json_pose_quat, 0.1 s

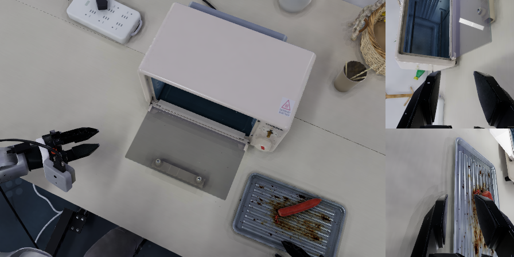R 220 -209 26, 36 77 -53, 76 9 64, 32. L 240 229 99, 74 -58 -34, -44 -3 -90, 40. Camera 130 -51 822, 29 14 -95, 45 -89 0
{"right": {"position": [0.220, -0.209, 0.026], "rotation": [0.067, -0.472, -0.736, -0.480], "gripper": 0.032}, "left": {"position": [0.240, 0.229, 0.099], "rotation": [0.172, -0.465, 0.675, -0.546], "gripper": 0.040}}

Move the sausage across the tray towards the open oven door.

{"right": {"position": [0.257, -0.216, 0.041], "rotation": [0.045, -0.478, -0.772, -0.418], "gripper": 0.042}, "left": {"position": [0.240, 0.229, 0.098]}}
